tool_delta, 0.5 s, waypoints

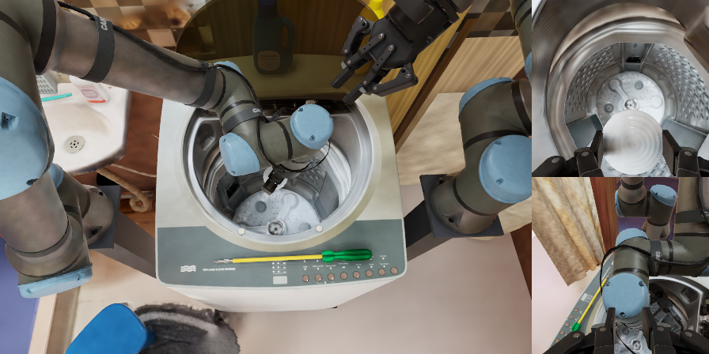R 117 462 354, -63 71 -32, -45 0 89, 31. L 9 823 362, -21 97 13, 56 1 83, 60. Camera 824, -2 92 40, 100 2 0

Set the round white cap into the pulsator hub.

R500500500500500500501 L425531707497509504460
